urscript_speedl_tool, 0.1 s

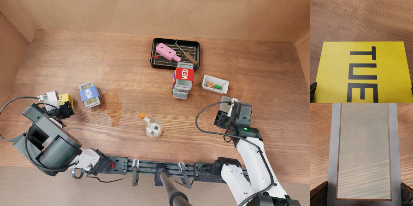R 341 781 233, 19 85 49, 95 -3 -32, 70. L -440 805 303, -20 66 73, 96 -1 27, 81. Camera 858, 1 93 37, 100 -1 0

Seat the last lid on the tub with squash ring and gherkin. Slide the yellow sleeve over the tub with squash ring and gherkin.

speedl(in_tool([0.092, 0.018, -0.028, 0.37, 0.02, -0.61]), a=5) # right
rq_move(176) # right
speedl(in_tool([-0.003, -0.003, 0.005, 0.00, 0.00, 0.00]), a=5) # left
rq_move(148) # left
